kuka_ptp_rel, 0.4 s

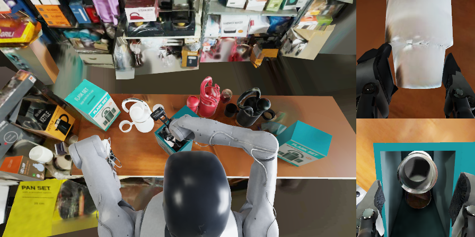R joints 25 -79 -13 -90 20 32 52, 450 98 275, 35 34 -88, 71 -71 1, 78. L joints -26 -63 107 -122 -81 -8 76, 349 471 105, 78 35 -52, 42 -91 1, 53. Camera 54 25 1272, 41 2 -91, 1 -100 -1

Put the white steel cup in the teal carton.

R: PTP_REL {A1 -0.39, A2 0.20, A3 0.86, A4 0.04, A5 -0.91, A6 0.11, A7 0.61}
R: GRIP(77.2)
L: PTP_REL {A1 -0.03, A2 0.90, A3 1.09, A4 -1.84, A5 4.52, A6 1.20, A7 5.39}
L: GRIP(11.5)
